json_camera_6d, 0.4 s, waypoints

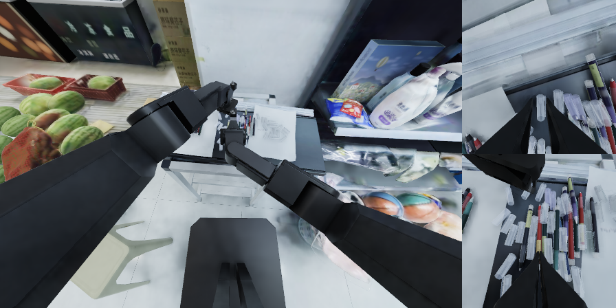R 8 -84 635, -1 -19 98, 100 1 1, 1. L -16 -210 709, 12 21 97, 90 39 -20, 22. Base. Camera 530, 1 -48 -88
{"right": {"position": [0.008, -0.084, 0.635], "rotation": [0.009, -0.982, -0.188, 1.000, 0.007, 0.011], "gripper": 0.001}, "left": {"position": [-0.016, -0.210, 0.709], "rotation": [0.423, -0.894, 0.145, 0.898, 0.392, -0.199], "gripper": 0.022}, "base": [0.000, 0.000, 0.000]}

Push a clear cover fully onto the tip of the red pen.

{"right": {"position": [0.008, -0.064, 0.626], "rotation": [0.006, -0.984, -0.179, 1.000, 0.004, 0.012], "gripper": 0.001}, "left": {"position": [-0.016, -0.211, 0.710], "rotation": [0.421, -0.894, 0.151, 0.899, 0.389, -0.203], "gripper": 0.013}, "base": [-0.001, 0.000, -0.001]}
